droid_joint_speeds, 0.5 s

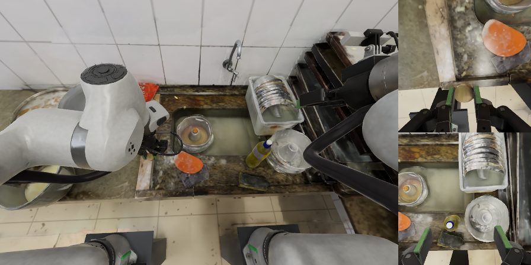R joints -3 -63 -8 -160 -3 126 -6, 351 -337 541, 49 1 -87, 2 -100 0, 91. L joints 2 -38 -30 -162 -22 126 -5, 298 133 342, 1 0 -100, -4 -100 0, 32. Camera 73 1 864, 51 -6 -86, -4 -100 5

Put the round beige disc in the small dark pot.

[0.00, 0.00, 0.00, 0.00, 0.00, 0.00, 0.00, 0.00, 0.15, -0.17, 0.28, -0.16, 0.16, -0.04, 0.35, 0.64]
